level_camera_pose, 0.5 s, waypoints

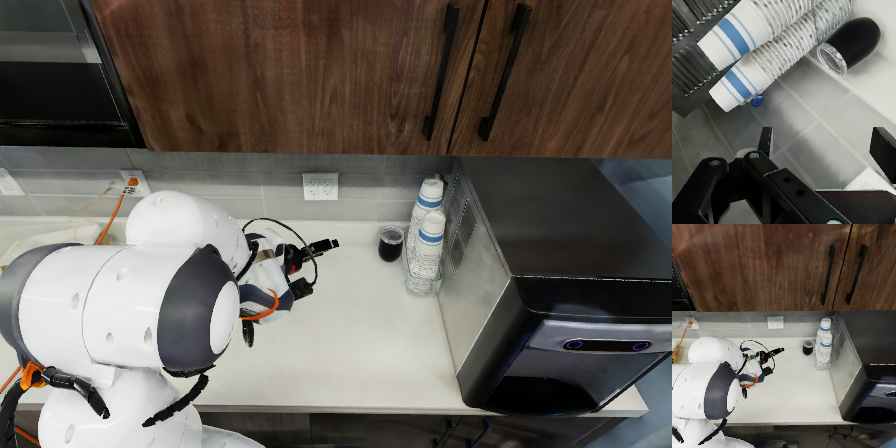R -8 719 679, 74 30 60, -56 77 31, 74. Camera 1004, 1 68 73, 100 -2 0
R498680420574530560444577531074

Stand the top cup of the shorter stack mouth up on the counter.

R528681430580496560447541574073
